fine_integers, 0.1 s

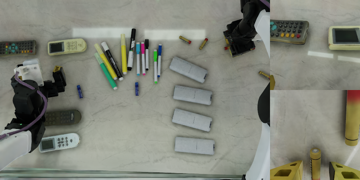R 464 -311 12, -1 0 -100, -96 -29 1, 28. L 370 306 50, 83 16 -53, 17 -98 -4, 93. Camera 151 -1 847, 20 1 -98, 0 -100 -1
46359,-31129,1236,25141,-18709,-198,2806,37024,30553,4982,-26450,-2028,-14576,9300

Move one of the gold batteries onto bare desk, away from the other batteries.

46360,-31129,1236,25124,-18681,-296,468,37030,30557,4992,-26445,-2030,-14580,9300
